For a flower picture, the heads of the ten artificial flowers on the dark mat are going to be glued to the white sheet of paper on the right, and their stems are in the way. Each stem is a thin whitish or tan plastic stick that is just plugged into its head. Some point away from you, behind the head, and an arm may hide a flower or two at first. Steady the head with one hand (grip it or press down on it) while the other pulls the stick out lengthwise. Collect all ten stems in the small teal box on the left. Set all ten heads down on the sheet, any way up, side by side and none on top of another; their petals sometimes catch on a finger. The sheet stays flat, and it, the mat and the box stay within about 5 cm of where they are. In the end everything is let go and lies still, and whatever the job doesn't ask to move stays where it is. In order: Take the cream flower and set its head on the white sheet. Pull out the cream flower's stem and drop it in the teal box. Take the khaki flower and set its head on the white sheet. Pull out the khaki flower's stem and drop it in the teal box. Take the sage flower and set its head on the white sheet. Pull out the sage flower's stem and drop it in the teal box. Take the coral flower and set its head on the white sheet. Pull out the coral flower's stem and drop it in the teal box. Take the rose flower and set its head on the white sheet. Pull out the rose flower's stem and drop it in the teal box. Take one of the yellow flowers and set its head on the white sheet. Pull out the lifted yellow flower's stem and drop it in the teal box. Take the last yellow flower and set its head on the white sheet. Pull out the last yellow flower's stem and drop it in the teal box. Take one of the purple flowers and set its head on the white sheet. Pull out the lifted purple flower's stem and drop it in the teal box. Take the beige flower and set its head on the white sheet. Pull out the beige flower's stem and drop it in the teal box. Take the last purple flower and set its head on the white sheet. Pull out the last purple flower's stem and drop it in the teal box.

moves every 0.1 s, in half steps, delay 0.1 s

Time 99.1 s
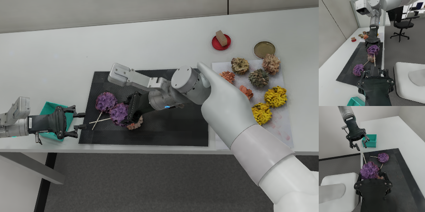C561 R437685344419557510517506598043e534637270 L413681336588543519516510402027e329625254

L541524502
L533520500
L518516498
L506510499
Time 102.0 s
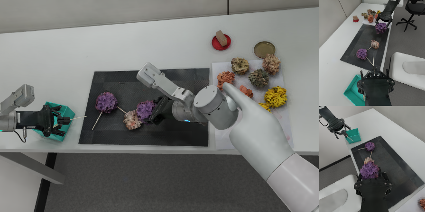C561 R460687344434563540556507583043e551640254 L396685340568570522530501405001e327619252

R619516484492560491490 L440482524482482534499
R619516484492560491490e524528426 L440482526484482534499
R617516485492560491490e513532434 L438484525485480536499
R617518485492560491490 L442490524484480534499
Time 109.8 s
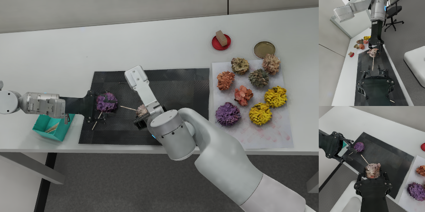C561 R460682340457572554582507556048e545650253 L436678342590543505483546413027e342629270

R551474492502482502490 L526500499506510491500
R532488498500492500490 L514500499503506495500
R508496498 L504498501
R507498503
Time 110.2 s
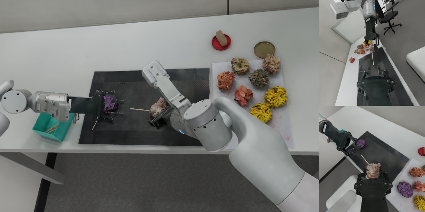C561 R467679338451572550576507564048e555641249 L440678342592539502481549415027e346632272

hold
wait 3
L506500501
L515502501
L525508503500498500500
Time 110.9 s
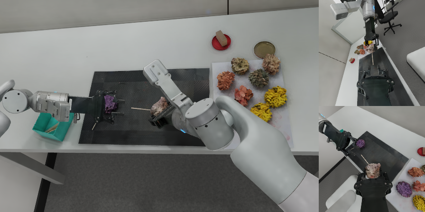C561 R467679339451572550576507564048e555640249 L441678342592539502481550415027e347632273

L531514502498496500500
L538520498
L544522497
L535518499
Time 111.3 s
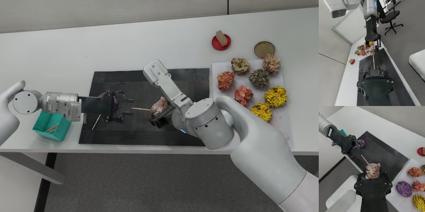C561 R467679339451572550576507564048e555640249 L447680342592538503482550415027e349633274

L519512502
L507508503
L500506502
L498506500
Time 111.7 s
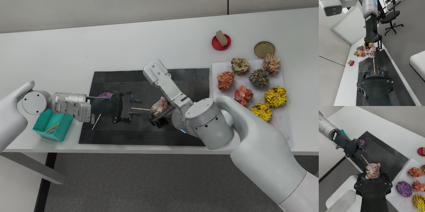C561 R467679339451572550576507564048e555640249 L451681342593538503482550415027e351634276

L498506500
L498506500
L498506500
hold
hold
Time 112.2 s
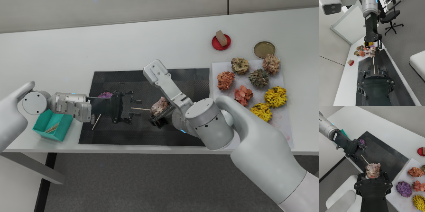C561 R467679339451572550576507564048e555640249 L451682343592538503482549415027e351634276

hold
L500500500500500500472
L500500500500500500472
L500500500500500500484
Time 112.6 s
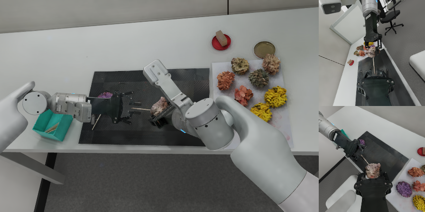C561 R467679339451572550576507564048e555640249 L451682343592539503482549415001e351634276

hold
Re507482505 L492500502
Re507480505 L487502505
L469502510
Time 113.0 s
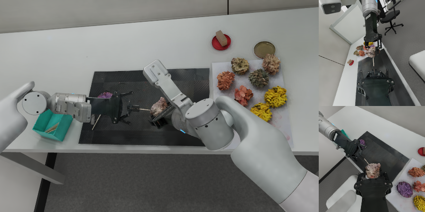C561 R467679339451572550576508564048e556639250 L451682343592539503482549415001e351634276

L454502513
L459500510
R500502498 L473498507
R526506495500506498490 L464496505495490507500
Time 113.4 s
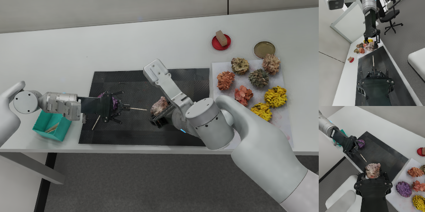C561 R467679339451572550576507564048e557637248 L443683344592539503482548414001e348633274

R551510492500512498490e529478470 L448496506488482513500
R584518483500516498490e542472447 L425492505482474522500
R610522480499520496490 L409492504477468527500
R622526476499524494490 L401486505477464529500
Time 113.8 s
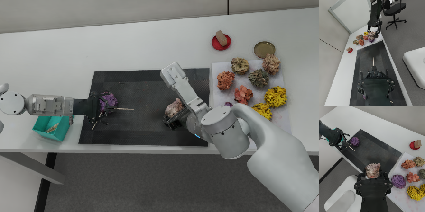C561 R483681336458572555583506555048e563633240 L428684345583554513493534406001e340628268

R622526476499524494490 L401488505478464531500
R619524474499522496490 L403486505477464529500
R622524476497524496490 L401486505477464529500
R621526474497524496490 L401488505475464529500
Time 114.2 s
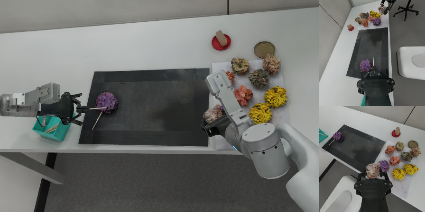C561 R507686332470573561591503540048e570625226 L407684346563574521514516402001e333620261

R622526476499524496490 L401488505475466529500e492482489
R613526475497522496490 L404486507477466529500e497486496
R607526475497520496490 L402484509477462529500
R592522480499518496490 L404490509477464529500
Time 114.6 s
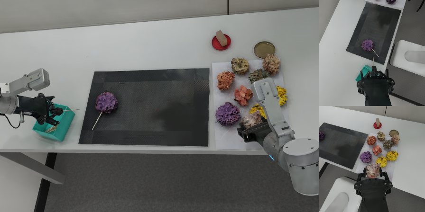C561 R528689329481574565596501527048e573618216 L388683346542589519534504406001e331617259

R582522482498516498490 L410496510479466529500
R561528488498512498490 L438514508485476519500
R552534494498510498490 L463530507490486512500
R527548505498506500490 L482552502495494505500
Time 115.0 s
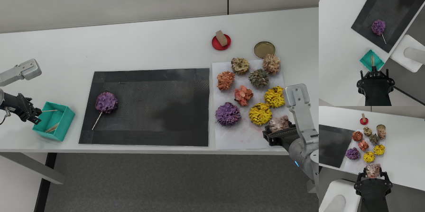C561 R544694326489574566599499517048e573615213 L370686347521597513554500416001e333614262

R509558515 L496566501
R493560514 L502562500
R494554513 L504552501
R495534507 L504530501
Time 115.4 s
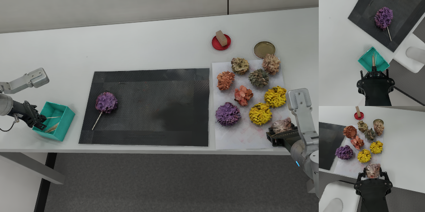C561 R545705330490574566599499516048e573620216 L369699347520597513555500416001e334618264

R496520503 L504514501
R498508500 L505502503
R498506498 L505500503
R498504498e499510496 L505498505
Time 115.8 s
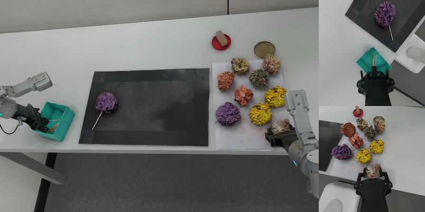C561 R545706330490574566599500515048e572622217 L369701347520597512555499416001e334619264

R498504498 L505498505
R497504496 L505496503
R498504498 L505496503
L505498503
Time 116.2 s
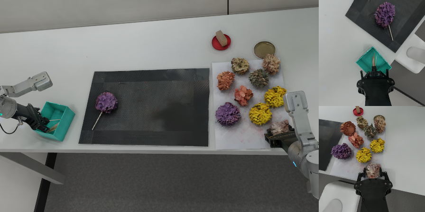C561 R545707330490575566599500516048e572623217 L369701347520597512555499416001e335619264

L502498502
hold
hold
hold
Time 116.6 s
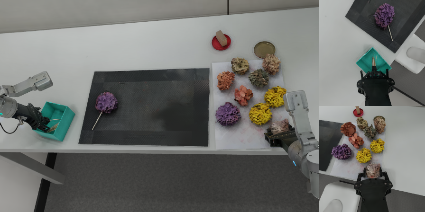C561 R544707330490575566599500516048e572623217 L370701347521597513554499416001e335619264

R500500498500500498523 L500500500500500500528
R500500498500500498523 L500500500500500500528
R500492498500500500519 L500492500500500500520
R503484495500500500505 L500486500
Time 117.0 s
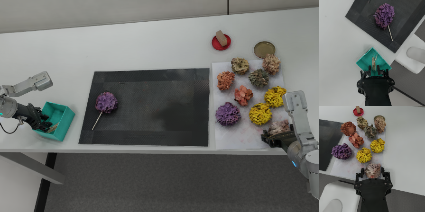C561 R544707330490575566599500516068e572622216 L370700347521597512554499416025e335619264

R505458485 L498460502
R506436478 L498440500
R501434484 L498438502
R494442489 L500448500
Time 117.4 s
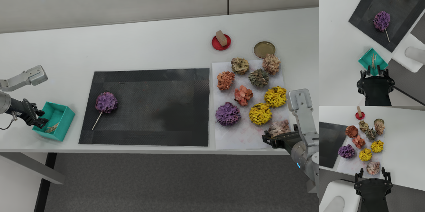C561 R544697326490575565599500516070e573618213 L370690347521597513554499416027e334616263

R454462505504496499500 L507470496502498498500
R422478520506492499500 L511486494503496495500
R385488529505488503500 L516496491505496493500
R376486535505488503500 L522500487504496491500
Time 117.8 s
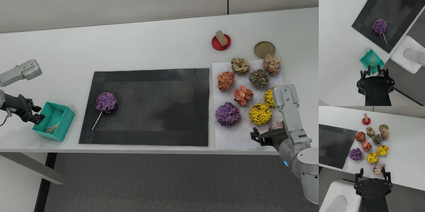C561 R531693328487574566598499520070e572620216 L373686347525596516555499416027e332614261

R369486536505488503500 L524500487504496489500
R370488534505488503500 L524500487506498489500
R368488534507486503500 L524500487506498489500
R370490534506486501500e452578569 L526498487506498489500
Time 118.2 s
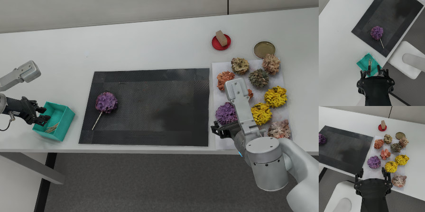C561 R505691335480571567596500528070e567634229 L378685345533592520557498418027e330616257

R370492534505488503500e443576571 L528498486506498489500
R370494534503488505500 L530498486508498488500
R372496534504488501500 L530498486508498488500
R374494533504488501500 L528500486506498489500
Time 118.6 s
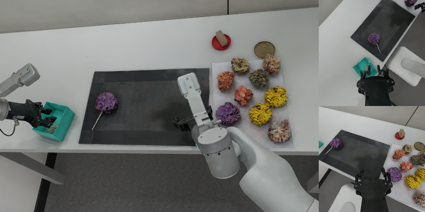C561 R483691341474570567594500535070e557646241 L384684343539588526558498419027e328618253

R372496532504488501500 L528500486506498487500
R374496535504488501500 L528498486506498487500
R372498532504488501500 L528498486506498489500
R374498533504488501500e407522553 L530498486508498488500
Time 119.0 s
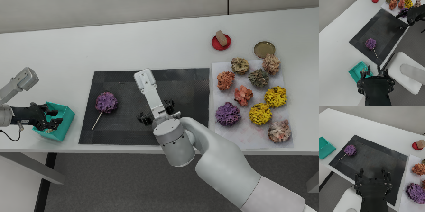C561 R454691349467567566590500544070e538653256 L391682341548582531559496420027e326619248

R374498533504488501500e404516550 L529500484508498488500
R374500531505488503500 L527500484506498489500
R384500531504490501500 L526500487504498489500
R393502527504490499500 L524500487504498491500
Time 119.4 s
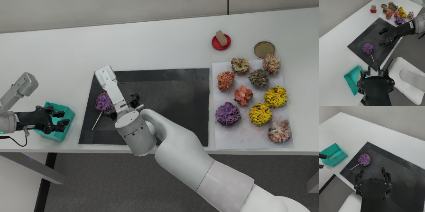C561 R432691355462565566587500550070e523655265 L396681339554576536560495420027e324619245

R431498520504494499500 L515500491503500493500
R463498509 L509502492
R489498506 L503502495
R496496503
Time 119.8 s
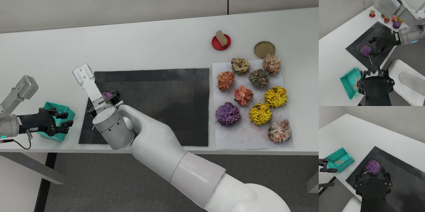C561 R419692358459564565585500553070e512653269 L399681338557573537560494420027e324620244

R500496502
R500498502
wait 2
R499504504
R497512507
R491536516
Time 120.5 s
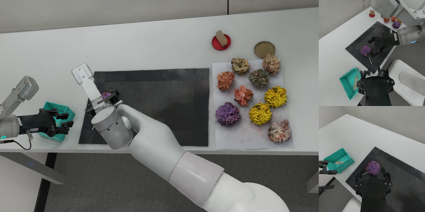C561 R419692359460564566585499553070e510653270 L399681338557573537560494420027e324620244

R486554523
R488562521
R488558521
R493540514
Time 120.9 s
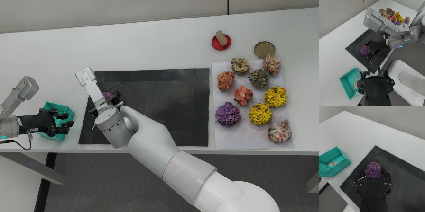C561 R416702363459564566585499553070e506653270 L399681338557573537560494420027e324620243

R497522505
R498508502
hold
hold
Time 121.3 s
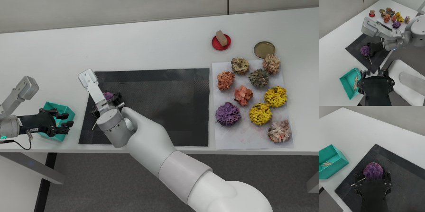C561 R415706364460564565585499553070e504653270 L399681338557573537560494420027e324620243

hold
R498500498500498502460
R500500500500498502460
R504502501500500500460 L502500500502498498500
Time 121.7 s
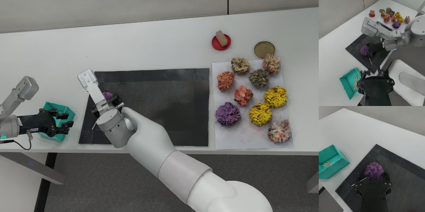C561 R415706364459564565584500554052e504653270 L399681338557573537560494420027e324620243

R502500502500500500460 L506500499
R502494500500500500460 L517498495505500493500
R502486500500500500460 L527496493508500488500
R500460502 L530500488508498488500
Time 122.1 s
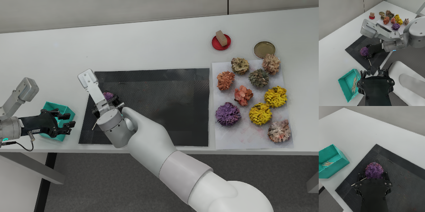C561 R415705364459564565584499554052e505652271 L402681337560569540561494421027e323620242

R500436502 L534500487507498486500
R508432500498502502490e519478513 L536502485506498487500
R516440497495506503490e522484510 L534502485506498487500
R548456484489514504490 L536500485507498486500
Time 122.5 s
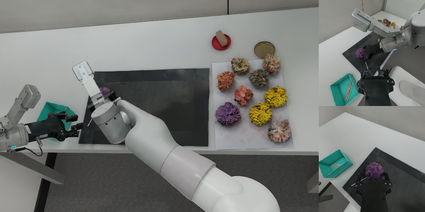C561 R416695363460565564585501552052e507651272 L408680335565562544561492421027e323620240

R569468470481522508490 L536502485507498486500
R588482460475528509490 L539502482507498484500
R587480456474528511490 L539502482509498482500
R584480461476526511490 L539502482507498484500
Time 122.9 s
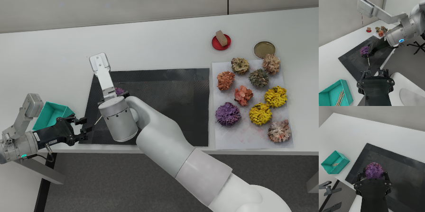C561 R431689357468573560592511537052e514654268 L415679333570552549562491422027e323621239

R579482466479526508490 L537502482505498485500
R551490478487516505490 L530500488504500489500
R526494487493508504490 L517504493503500493500
R511498494 L507500496
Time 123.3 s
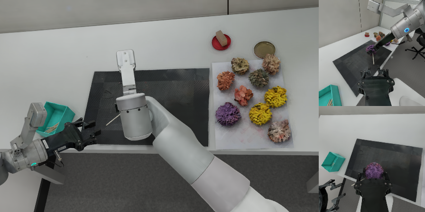C561 R444686351473579555596518521052e519658264 L421680330574544552561489422027e323623239

Re511494502 L504500497
Re511492502
hold
hold
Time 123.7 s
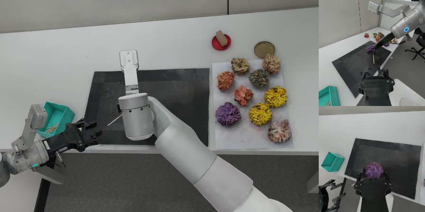C561 R446686350473580554596519519052e520657264 L422680330574543552561489422027e323624240

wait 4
L507502503
L512504508
L522510516
L527516521
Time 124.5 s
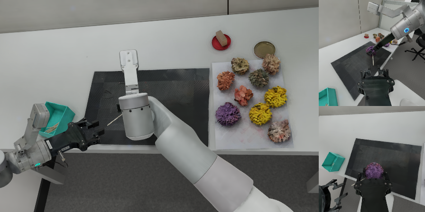C561 R445686350473579554596519520052e520657264 L424680331574542552561488422027e324625241

L531520524
L534522526
L524518520
L514512511
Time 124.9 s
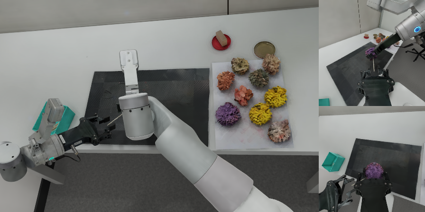C561 R445686350473579554596519520052e520657264 L431684335575542552561488422027e327629248

L502506508
L499504504
L496502503
L496502503
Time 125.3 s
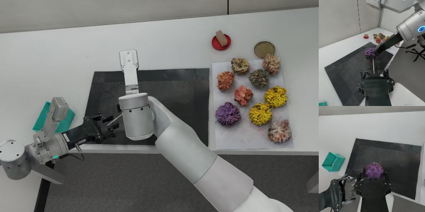C561 R445686350473579554596519520052e520657264 L432684336575542552561488422027e328631249

L496502503
L496502503
hold
hold
hold
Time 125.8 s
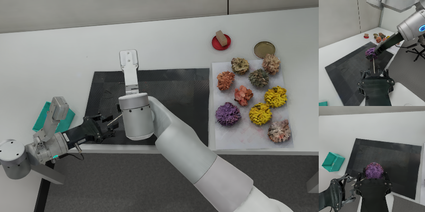C561 R445686350473579554596519520052e520657264 L431684336574542552561488422027e328630249

L500500500500500502473
L500500500500500502473
L502500500500500500484
hold
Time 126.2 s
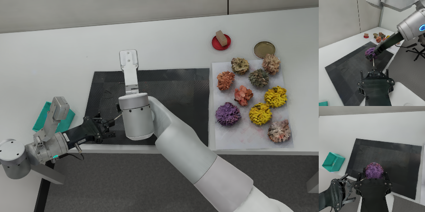C561 R445686350473579554596520520052e520657264 L432684336574543552561489422001e328630249

Re511488506 L493500497
Re514486507 L488500492
L474498481
L462498471
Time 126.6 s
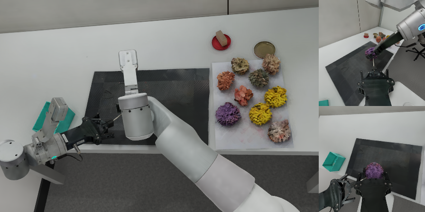C561 R445686350473579555596519520052e522656264 L429684334574543552561489422001e327629247

L467500476
R502502500 L480502484498502500499
R527504491502500500490 L471500498493502507499
R550504484505502497490e553496477 L455498509491500516499
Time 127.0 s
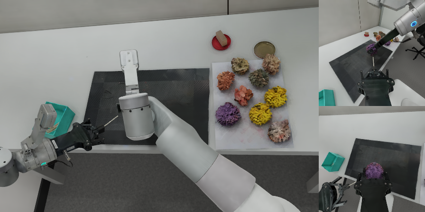C561 R446686350473579555596519520052e524656263 L424685331574545551561488422001e325626243

R586510473509504494490e579498456 L432490526487500525499
R605512463511504494490 L416488531483500530499
R618516458511506494490 L409484536485500529499
R618516458511506494490 L411486534483500530499
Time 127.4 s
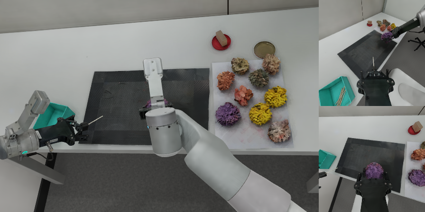C561 R467687344478575562597513518052e541654252 L407685335562566542562491422001e324621243

R620516458511504494490 L411486536482500532499
R622516455509504494490 L413482536484500532499
R622514455509506492490 L413484536483500530499
R622514457511506492490 L413488534482500530499
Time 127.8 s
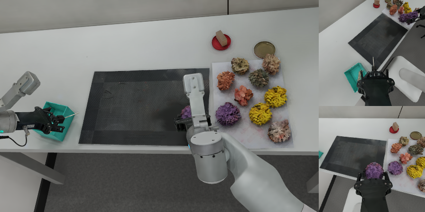C561 R489689337483571568598509516052e557649236 L390683341547582533563495423001e325619248

R620516456511506492490 L417492533482500530499
R624520455511506492490 L421494532483500530499
R605528465507504493490 L443516523488500521499
R590536472505504493490 L464534515492500512499
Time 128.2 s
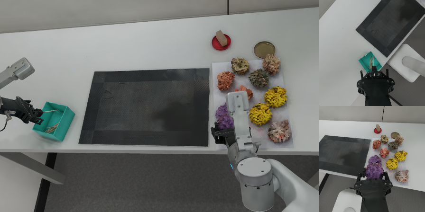C561 R515692329490565575599502512052e569635219 L372684347526594521564499423001e330616257

R550548494 L483556505495502505499
R522562508e489536498 L496568501
R499556516e483552507 L503568493
R495550515 L503558493
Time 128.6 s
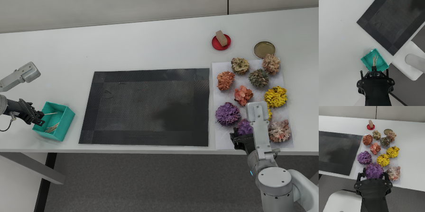C561 R522702330492564576599499511052e569634215 L369695348524595519564499423001e332618260

R494532511 L504536497
R495518505 L504520497
R496504503 L504508499
R494500501 L504502499
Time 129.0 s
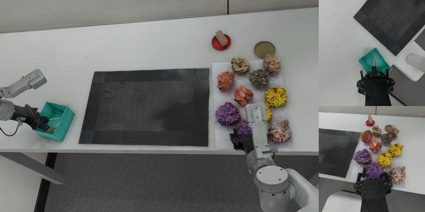C561 R522707332492564576599500511052e568638216 L369700348524595519564499423001e332620260

R494500501
R496500501
hold
hold
